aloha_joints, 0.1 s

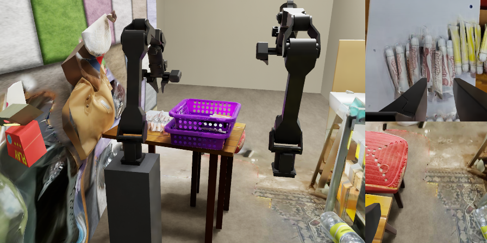R joints -1 71 73 -45 -1 -1, 353 -234 269, 74 0 -67, 0 -100 0, 86. L joints 2 105 88 -54 2 4, 419 240 129, 34 -2 -94, -4 -100 1, 19. Camera -917 -84 456, 93 16 -32, 17 -99 0
[0.034, 1.831, 1.544, -0.943, 0.035, 0.071, 0.22, -0.020, 1.237, 1.281, -0.781, -0.016, -0.011, 1.00]

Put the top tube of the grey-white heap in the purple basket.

[0.037, 2.038, 1.706, -1.034, 0.030, 0.087, 0.23, -0.020, 1.237, 1.281, -0.781, -0.016, -0.011, 1.00]
